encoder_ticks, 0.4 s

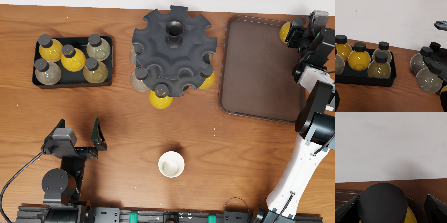R joints -17 146 99 31 -15 -3, 657 -429 97, 96 -6 -26, -6 -100 -1, 60. L joints 1 0 1 -7 1 -10, 243 252 193, 100 1 -8, 2 -99 16, 93. Camera 37 26 905, 33 0 -94, 3 -100 2
1849,3704,3174,2400,1881,2012,60,2054,2047,2057,1971,2061,1935,93

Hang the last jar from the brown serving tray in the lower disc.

1854,3705,3182,2400,1882,2012,60,2054,2047,2057,1971,2061,1935,93
